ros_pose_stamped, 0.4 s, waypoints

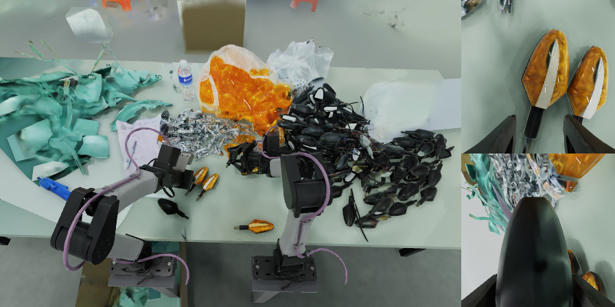R 388 -48 97, 39 82 -41, -42 -24 -88, 51. L 293 110 72, 44 -32 -84, -28 -94 21, 35. Camera -163 -43 901, 57 0 -82, 3 -100 2
right_pose: {position: {x: 0.3878, y: -0.0480, z: 0.0968}, orientation: {x: -0.787, y: 0.295, z: -0.044, w: 0.540}}
right_gripper: {position: 0.0508}
left_pose: {position: {x: 0.2930, y: 0.1103, z: 0.0720}, orientation: {x: 0.953, y: -0.109, z: 0.244, w: 0.140}}
left_gripper: {position: 0.0345}

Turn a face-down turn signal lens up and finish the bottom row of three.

right_pose: {position: {x: 0.4139, y: -0.0301, z: 0.1485}, orientation: {x: -0.736, y: 0.219, z: -0.013, w: 0.640}}
right_gripper: {position: 0.0099}
left_pose: {position: {x: 0.3245, y: 0.0869, z: 0.1148}, orientation: {x: 0.858, y: 0.143, z: 0.259, w: 0.420}}
left_gripper: {position: 0.0359}
